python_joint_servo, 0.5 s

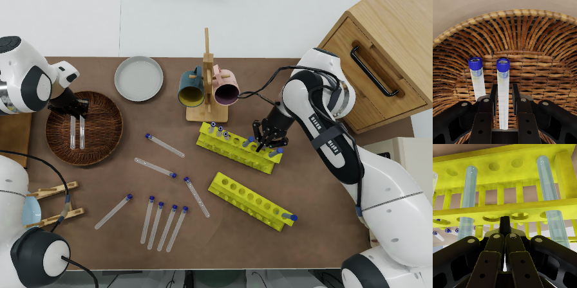R joints 7 46 6 -61 24 75 46, 578 -127 104, -57 37 -73, -54 -84 0, 0. L joints 13 57 -13 -51 11 93 0, 714 509 31, -22 -1 -97, 8 -100 -1, 22. Camera 464 36 897, 16 -3 -99, -1 -100 2
right.servo_j([0.114, 0.810, 0.103, -1.067, 0.425, 1.317, 0.803])
right.gripper.move(0.000)
left.servo_j([0.226, 0.997, -0.227, -0.887, 0.187, 1.626, 0.008])
left.gripper.move(0.022)

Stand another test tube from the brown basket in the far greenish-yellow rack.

right.servo_j([0.118, 0.806, 0.097, -1.101, 0.423, 1.354, 0.803])
left.servo_j([0.227, 1.020, -0.225, -0.882, 0.183, 1.642, 0.013])
left.gripper.move(0.000)
